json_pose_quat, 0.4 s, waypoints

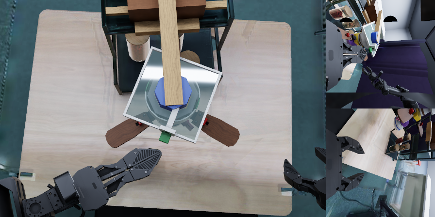R 272 -294 164, 58 27 -77, 42 -91 1, 79. L 237 75 372, 52 -84 -18, -85 -53 0, 0. Camera 167 53 1206, 20 1 -98, 6 -100 0
{"right": {"position": [0.272, -0.294, 0.164], "rotation": [0.070, -0.918, -0.204, -0.333], "gripper": 0.079}, "left": {"position": [0.237, 0.075, 0.372], "rotation": [0.313, 0.672, -0.372, 0.560], "gripper": 0.000}}

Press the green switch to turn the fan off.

{"right": {"position": [0.271, -0.295, 0.164], "gripper": 0.080}, "left": {"position": [0.253, 0.070, 0.370]}}
